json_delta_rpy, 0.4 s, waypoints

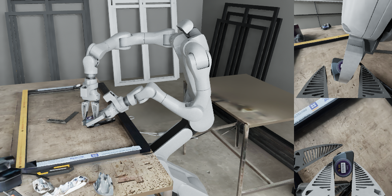R 423 24 103, 8 16 -99, 90 -43 0, 56. L 421 30 99, 84 -22 -50, -25 -97 0, 101. Base. Camera 398 1692 832, -17 -92 -34, -98 18 0

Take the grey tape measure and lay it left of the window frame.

{"right": {"position": {"x": -0.8, "y": -0.4, "z": -0.9}, "rotation": {"roll": 0.0, "pitch": 0.2, "yaw": -0.1}, "grip": 0.14}, "left": {"position": {"x": 5.6, "y": -1.8, "z": -4.0}, "rotation": {"roll": 0.0, "pitch": 0.1, "yaw": 0.0}, "grip": 0.85}, "base": {"forward": -0.1, "left": 0.0, "turn_left": 0.0}}
